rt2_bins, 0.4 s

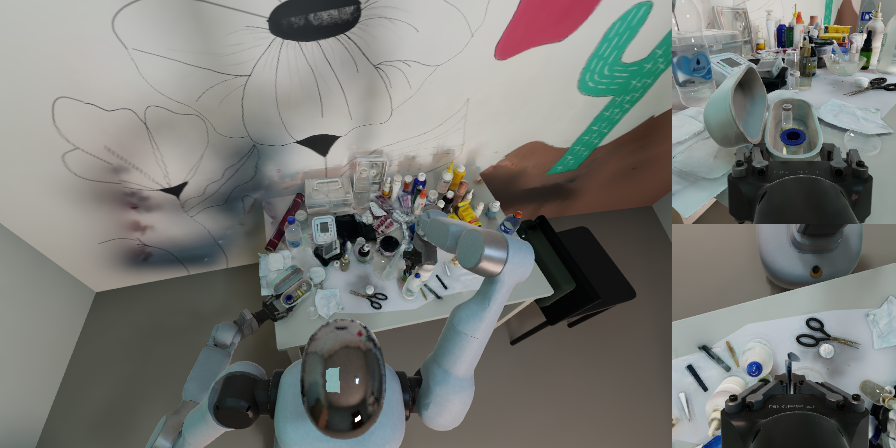R 445 -254 220, -3 9 -100, 6 99 9, 6. L 406 183 24, 63 -69 -37, -74 -67 0, 61. Camera -101 19 1410, 53 -1 -85, 0 -100 1

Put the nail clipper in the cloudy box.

0 125 173 118 137 138 81 255 128 128 128 128 128 128 142
